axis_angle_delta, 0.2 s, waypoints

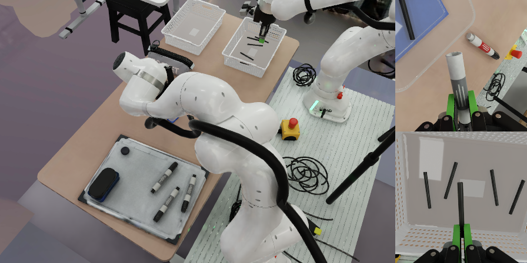R 345 -429 113, 2 1 -100, 16 -99 0, 6. L 452 77 119, -51 -32 -80, -45 -69 57, 19. Camera 50 710 1151, 26 -46 -85, -87 -49 0

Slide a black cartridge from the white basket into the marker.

right position: 1.6 3.1 3.2; rotation: 0.03 -0.21 0.98 11.9; gripper: 0.0
left position: -1.6 -0.1 0.6; rotation: -0.89 -0.44 0.16 18.2; gripper: 0.0
